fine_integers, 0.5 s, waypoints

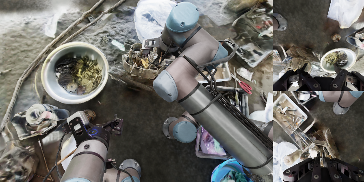R 376 -338 319, 3 -6 -100, -16 99 -6, 9. L 335 37 409, 38 -27 -89, 60 80 1, 87. Camera 277 -51 899, 10 -16 -98, -67 -74 5
37615,-33829,31851,-2440,31102,-977,934,33540,3685,40870,8517,25352,-1933,8732

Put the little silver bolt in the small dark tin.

36978,-29098,36420,-1597,31179,-850,0,34716,6801,45231,8517,25352,-1933,8739
